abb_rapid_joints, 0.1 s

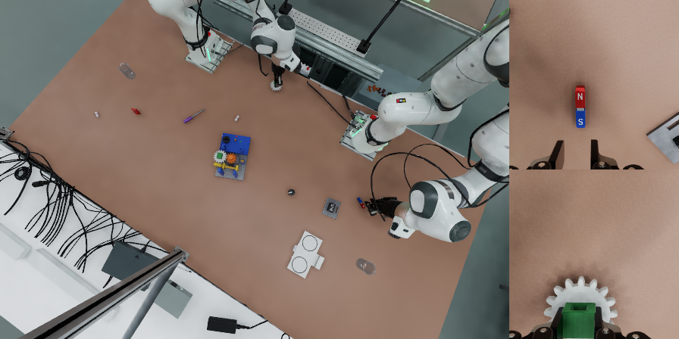R joints 58 19 35 -139 -27 153 -14, -47 -44 36, -1 1 -100, 78 63 0, 29. L joints 29 -5 -3 -156 -13 136 -19, 306 652 84, -14 -21 -97, 82 -57 0, 27. Camera 594 201 971, -16 -10 -98, -51 86 -1
T_ROB_R: MoveAbsJ [57.6,19.3,34.6,-139.1,-27.1,153.2,-13.9], vmax, fine, tool0;
T_ROB_R: g_MoveTo 28.7;
T_ROB_L: MoveAbsJ [29.5,-4.7,-2.7,-156.1,-12.5,135.8,-19.3], vmax, fine, tool0;
T_ROB_L: g_MoveTo 26.8;

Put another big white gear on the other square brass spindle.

T_ROB_R: MoveAbsJ [51.8,12.4,41.6,-139.9,-18.0,148.6,-20.4], vmax, fine, tool0;
T_ROB_R: g_MoveTo 0.0;
